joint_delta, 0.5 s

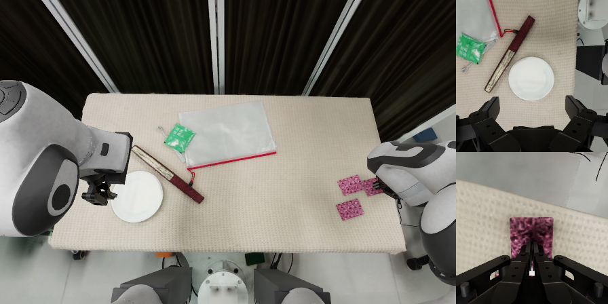R joints -21 23 -13 -136 16 158 -18, 401 -551 22, 1 0 -100, -97 -26 -1, 1. L joints -1 -41 0 -153 1 113 45, 337 249 317, 3 1 -100, -100 2 -3, 85. Camera 187 -7 874, 36 -1 -93, 2 -100 1

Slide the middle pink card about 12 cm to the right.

R471532502530495497462499
